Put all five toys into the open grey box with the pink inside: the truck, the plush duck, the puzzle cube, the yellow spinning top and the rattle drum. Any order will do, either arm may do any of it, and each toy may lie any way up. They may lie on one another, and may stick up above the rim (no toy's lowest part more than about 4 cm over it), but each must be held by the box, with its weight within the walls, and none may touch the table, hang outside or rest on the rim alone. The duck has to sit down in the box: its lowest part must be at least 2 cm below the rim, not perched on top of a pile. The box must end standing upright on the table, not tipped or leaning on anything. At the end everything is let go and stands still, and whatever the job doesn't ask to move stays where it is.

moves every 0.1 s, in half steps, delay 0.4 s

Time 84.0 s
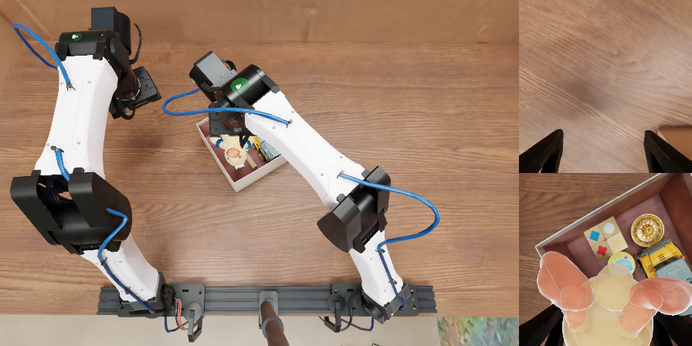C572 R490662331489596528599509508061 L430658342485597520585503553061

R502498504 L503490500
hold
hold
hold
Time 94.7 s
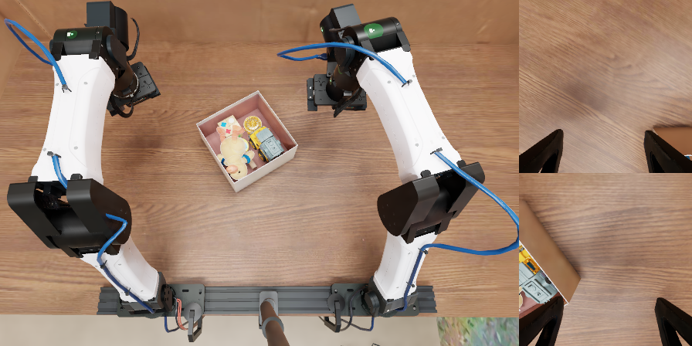C572 R544654340500599515600499501073 L430654343484596523585501553061

hold
hold
hold
hold
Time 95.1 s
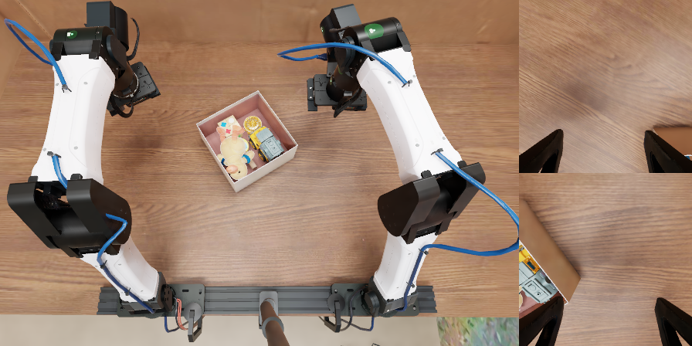C572 R544654340500599515600499501073 L430654343484596523585501553061

hold
hold
hold
hold
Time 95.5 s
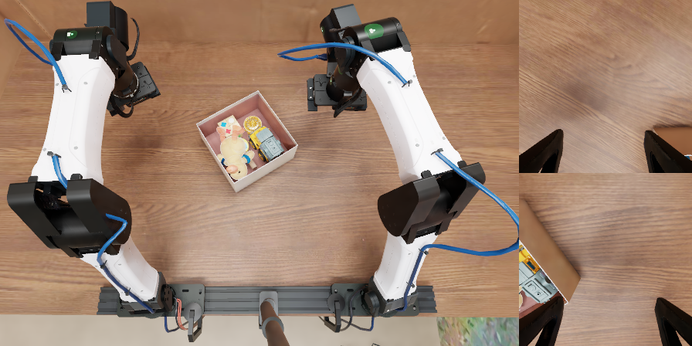C572 R544654340500599515600499501073 L430654343484596523585501553061

hold
hold
hold
hold
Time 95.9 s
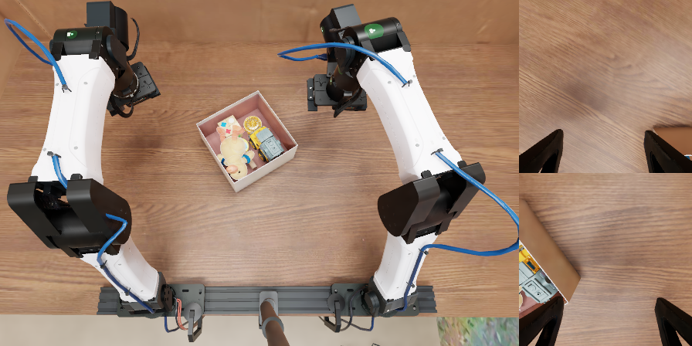C572 R544654340500599515600499501073 L430654343484596523585501553061

done
